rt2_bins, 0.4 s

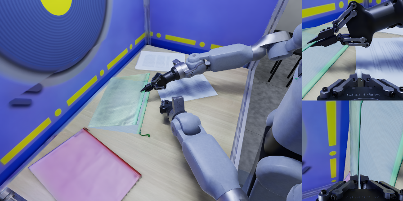R 597 -66 70, 59 74 -32, -33 -14 -94, 5. L 495 -97 25, 63 -64 -44, -71 -70 0, 9. Camera 213 483 685, 36 -60 -72, -86 -51 -1

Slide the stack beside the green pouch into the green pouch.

0 128 128 128 128 128 128 255 128 128 128 128 128 128 255
